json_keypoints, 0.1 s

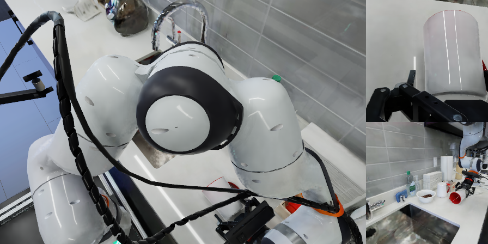R 332 -177 40, 10 81 -58, 99 -1 15, 88. Camera 90 -270 805, 34 47 -82, 81 -59 0
{"arm": {"points": [319.6, -274.0, 109.7, 278.6, -176.4, 31.7, 384.9, -177.7, 48.4]}}

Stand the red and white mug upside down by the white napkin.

{"arm": {"points": [321.3, -268.0, 105.8, 285.0, -170.1, 25.9, 390.9, -174.9, 44.3]}}
